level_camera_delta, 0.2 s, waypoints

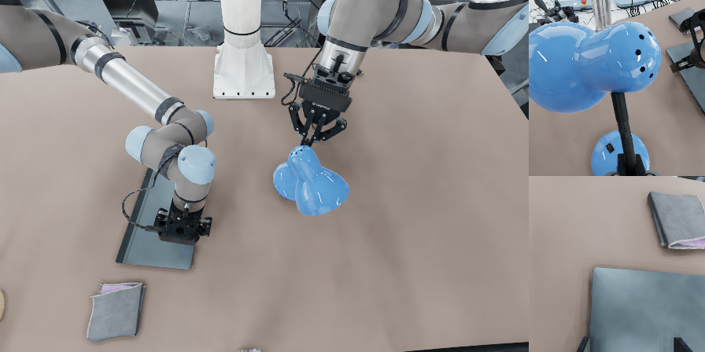R -214 678 110, -31 88 -35, -95 -29 11, 87. L 121 444 290, -16 91 -39, -92 0 39, 13. Camera 704, 4 91 42, 100 -5 0

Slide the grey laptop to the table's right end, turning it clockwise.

R485501505502502501501 L491501497500500500487
